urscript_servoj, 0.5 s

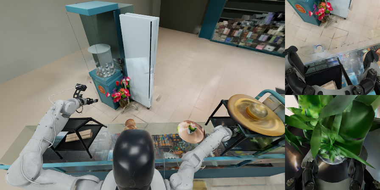R joints -37 -58 134 -67 -110 13 50, 393 -859 177, 27 -88 -39, -96 -29 -1, 60. L joints 99 36 -121 -86 -35 0 -45, 563 355 432, 80 -19 -57, -24 -97 -1, 120. Camera -67 -43 1105, 70 -1 -71, -2 -100 0
servoj([-0.6425, -1.0130, 2.3442, -1.1741, -1.9256, 0.2318, 0.8790]) # right
rq_move(127) # right
servoj([1.7192, 0.6234, -2.1056, -1.5036, -0.6029, -0.0012, -0.7853]) # left
rq_move(0) # left

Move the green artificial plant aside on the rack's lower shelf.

servoj([-0.4921, -0.9357, 2.2718, -0.9640, -1.8516, 0.1025, 0.7992]) # right
rq_move(142) # right
